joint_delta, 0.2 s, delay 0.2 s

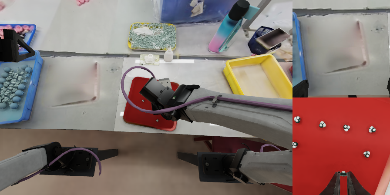R joints 55 99 54 -30 16 43, 230 -60 53, 37 5 -93, 17 -99 2, 8. L joints 13 73 89 -78 5 12, 273 361 315, 47 3 -88, 1 -100 -2, 90. Camera 54 -5 577, 36 3 -93, 3 -100 -1

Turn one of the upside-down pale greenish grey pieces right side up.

R549413344775659441495
